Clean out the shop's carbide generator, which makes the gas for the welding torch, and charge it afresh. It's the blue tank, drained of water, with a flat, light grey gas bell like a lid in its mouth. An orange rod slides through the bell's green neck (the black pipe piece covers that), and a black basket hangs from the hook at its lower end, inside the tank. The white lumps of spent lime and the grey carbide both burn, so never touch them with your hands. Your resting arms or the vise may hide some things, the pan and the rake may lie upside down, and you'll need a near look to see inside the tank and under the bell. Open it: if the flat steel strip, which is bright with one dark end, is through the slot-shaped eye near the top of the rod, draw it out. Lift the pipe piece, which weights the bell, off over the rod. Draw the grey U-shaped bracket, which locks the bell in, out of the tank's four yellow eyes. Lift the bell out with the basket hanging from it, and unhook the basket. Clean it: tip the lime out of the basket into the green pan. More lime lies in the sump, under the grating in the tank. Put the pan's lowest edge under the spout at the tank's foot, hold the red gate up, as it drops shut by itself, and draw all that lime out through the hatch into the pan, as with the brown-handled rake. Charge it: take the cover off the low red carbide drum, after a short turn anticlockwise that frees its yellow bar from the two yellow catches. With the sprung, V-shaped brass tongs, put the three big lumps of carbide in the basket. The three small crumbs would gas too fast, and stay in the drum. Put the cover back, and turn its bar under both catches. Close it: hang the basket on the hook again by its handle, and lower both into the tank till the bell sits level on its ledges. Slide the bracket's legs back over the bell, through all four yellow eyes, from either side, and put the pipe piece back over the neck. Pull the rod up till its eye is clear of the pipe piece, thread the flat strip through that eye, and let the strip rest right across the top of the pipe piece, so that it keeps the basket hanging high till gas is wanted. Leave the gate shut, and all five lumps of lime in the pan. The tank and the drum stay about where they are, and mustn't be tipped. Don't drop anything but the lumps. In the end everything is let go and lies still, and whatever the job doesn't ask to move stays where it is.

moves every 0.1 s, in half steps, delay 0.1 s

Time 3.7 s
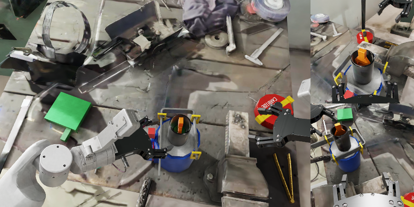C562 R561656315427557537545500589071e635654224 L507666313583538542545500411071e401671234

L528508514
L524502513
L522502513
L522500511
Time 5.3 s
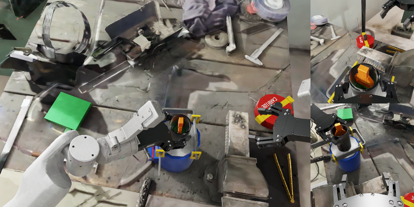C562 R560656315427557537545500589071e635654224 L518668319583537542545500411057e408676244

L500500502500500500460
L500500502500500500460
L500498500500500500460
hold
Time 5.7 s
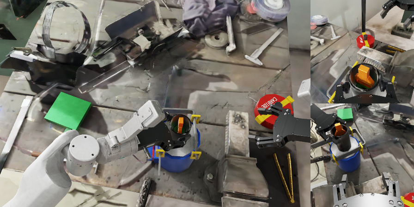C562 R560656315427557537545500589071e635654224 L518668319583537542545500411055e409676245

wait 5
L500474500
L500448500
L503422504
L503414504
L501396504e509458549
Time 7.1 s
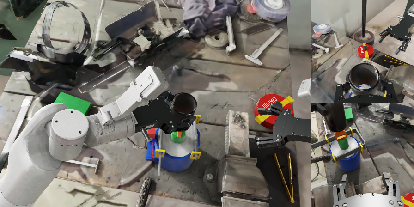C562 R560656315427557537545500589071e635654224 L518639319582539542546498411055e414666259

L474480562506482499490
L467516571500478500490
L482506545500486498490
L482508545500488498490e481474491
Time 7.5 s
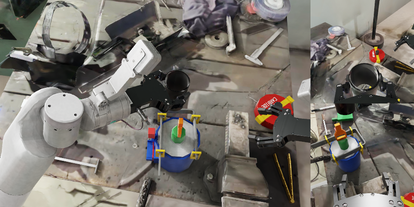C562 R560656315427557537545500589071e635654224 L513635330576538552556500417055e413660262

L477512556502484500490e476468489
L461514572502476502490
L480506543502486500490
L484510543502488498490
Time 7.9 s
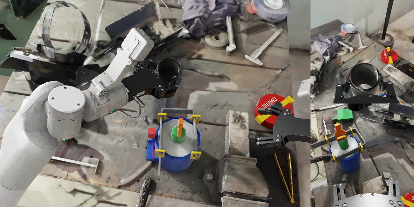C562 R560656315427557537545500589071e635654224 L508638341570538560565500424055e411656261

L479518553500484498490e494486499
L472526564500480500490e494484501
L480512543502488500490
L481518539502490500490
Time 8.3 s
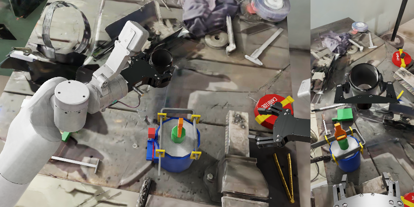C562 R560656315427557537545500589071e635654224 L504642351563538567573500431055e411655261

L478530547502486500490
L475542556500484498490
L487526536500490498490
L488532532500492500490
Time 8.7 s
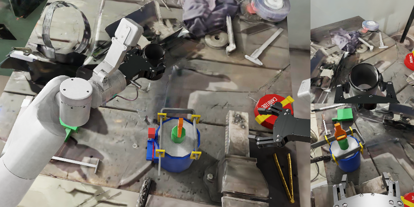C562 R560656315427557537545500589071e635654224 L500649360557538573579500438055e412657262

L485542538502492500490e502506500
L482558543500490498490
L486536528500494498490
L489538524500494500490
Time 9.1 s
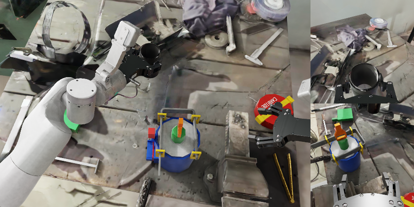C562 R560656315427557537545500589071e635654224 L497657367553538576582500443055e413659262

L490546530502494500490
L486564534500494500490
L491542521
L491540521500496498490
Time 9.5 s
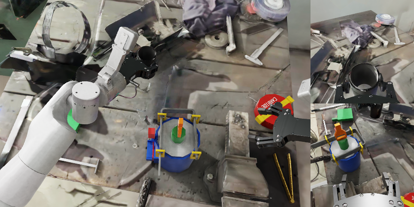C562 R560656315427557537545500589071e635654224 L494668373550538578584500446055e414662262

L490548530502494498490
L486566532500494500490
L493542519
L491540521500496500490
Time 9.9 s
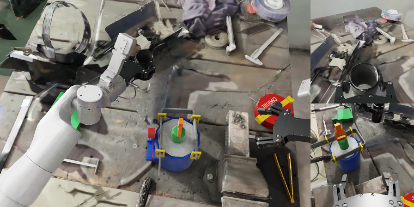C562 R560656315427557537545500589071e635654224 L492678378547538579586500449055e416665262

L490548530502494498490
L488564532500494498490e523530503
L493542519
L493538519500496498490
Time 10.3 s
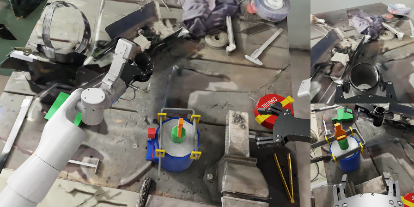C562 R560656315427557537545500589071e635654224 L490689383544539581588500452055e419668263

L489538526
L491546523502496500490
L494534517
L499528508
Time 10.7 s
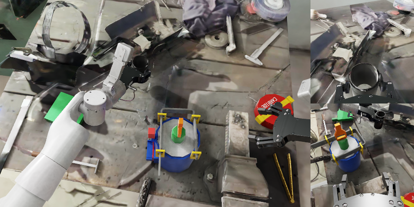C562 R560656315427557537545500589071e635654224 L488697387543538582589500454055e422671263

L499522504
L500520500
L500510500
L502508502
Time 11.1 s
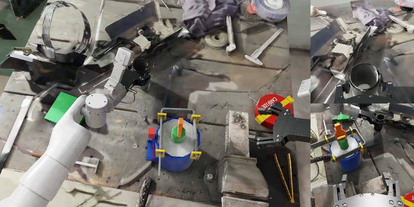C562 R560656315427557537545500589071e635654224 L488702388542538582589500454055e423673263

L502506502
L502510500
L500510502
L500512502
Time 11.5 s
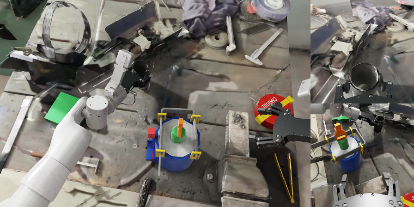C562 R560656315427557537545500589071e635654224 L488705388542538582589500454055e424673263

L502506502
L502500500500500500517
L502498500500500500517
L500498500500500500515
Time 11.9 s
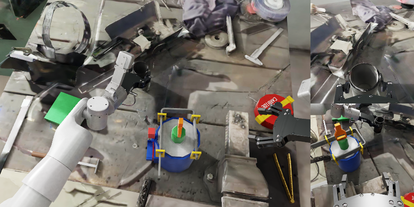C562 R560656315427557537545500589071e635654224 L488706388542538582589500454061e424674263

hold
hold
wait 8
L489490475
L475480451
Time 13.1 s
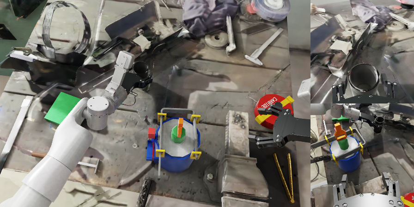C562 R560656315427557537545500589071e635654224 L488705387542538582589500454070e423673262

L466484440
L460490441498500500470
L456496441498498500470
L452498446498498502480
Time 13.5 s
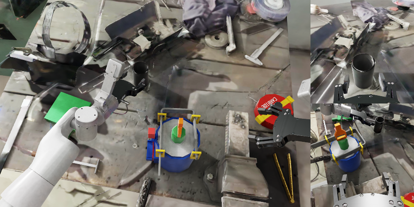C562 R560656315427557537545500589071e635654224 L481701376542537583589499455053e413671254

L451506448498498502495
L443510453
L443514455
L443512453496498503500
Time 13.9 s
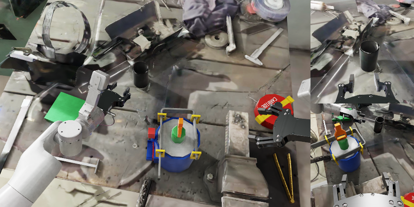C562 R560656315427557537545500589071e635654224 L471701366541538583590500456041e403667244

L441514451e465472450
L443512455496496503500e469470452
L443516453
L443512453
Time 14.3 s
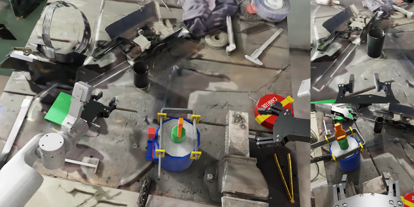C562 R560656315427557537545500589071e635654224 L460702358539539583591499458041e396660235

L441516453496498503500
L441516453496496503500
L443514451
L443516453497498504500
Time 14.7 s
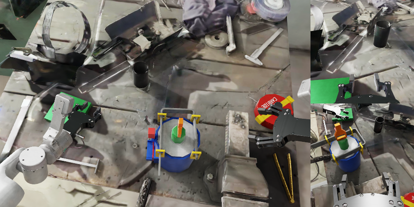C562 R560656315427557537545500589071e635654224 L448703349537540584591499460041e391648227

L443518451495498505500
L445514451
L445516455496498503500
L464514471
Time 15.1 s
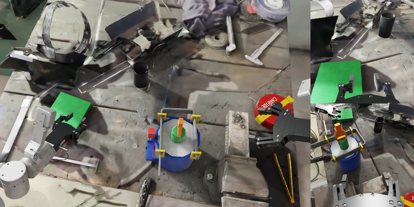C562 R560656315427557537545500589071e635654224 L437704340536541584592500461041e390635223

L472512475
L474508475498498500500
L472510475
L479508479
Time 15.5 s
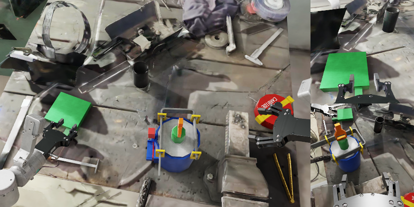C562 R560656315427557537545500589071e635654224 L431705335534542584593500462041e390628221

L482508484
L486508486496500503500
L486506488
L486506488
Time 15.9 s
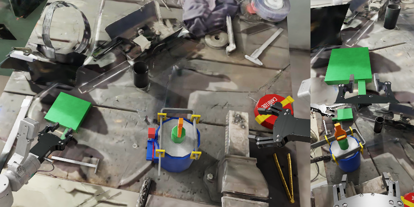C562 R560656315427557537545500589071e635654224 L428706333534543584593500462041e391625221

L486506488
L487506490
L491504493
L496504497
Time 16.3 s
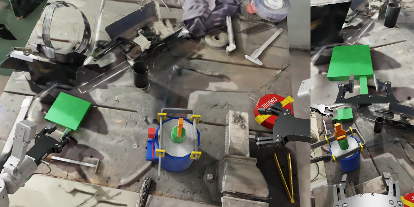C562 R560656315427557537545500589071e635654224 L427706331534543583593500462041e391623220

L497504496
L497504496
L498504498
L498504498
L500504498
L500504498
L498504498
L498504498
L498504498
L500504498
L500504498
L500504498
L500504498
L500504498
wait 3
L503520506
L506536511502498500500
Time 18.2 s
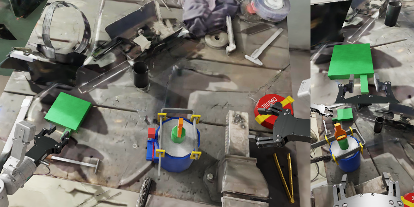C562 R560656315427557537545500589071e635654224 L426707331534544583593500462041e391624221

L506538513
L506530511
L504522512502500498500
L503514508
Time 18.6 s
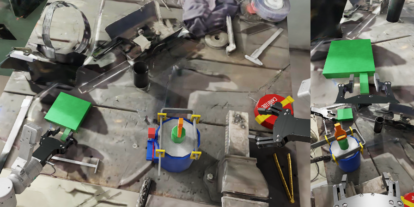C562 R560656315427557537545500589071e635654224 L427714333533543584593500463041e390631222

L501510504
L501510504
L503512506
L503512506
